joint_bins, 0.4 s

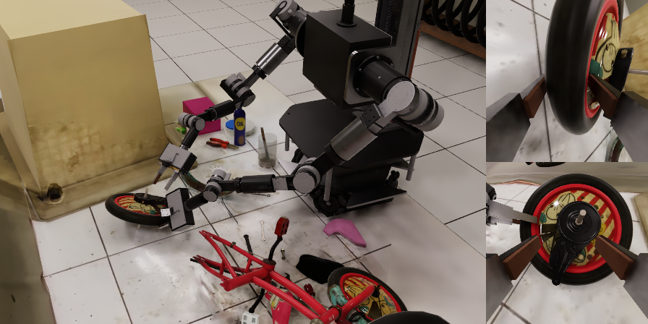R joints 138 -89 -124 -51 33 39 -5, 713 -92 160, 69 43 -58, 48 -88 -9, 67. L joints -127 -107 131 -35 -20 24 -41, 757 56 104, 57 -51 -64, -6 -81 59, 48. Camera 952 1539 1373, -28 -78 -56, -94 34 0

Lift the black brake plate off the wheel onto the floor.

122 119 141 124 96 141 164 231 127 131 139 128 127 126 118 21
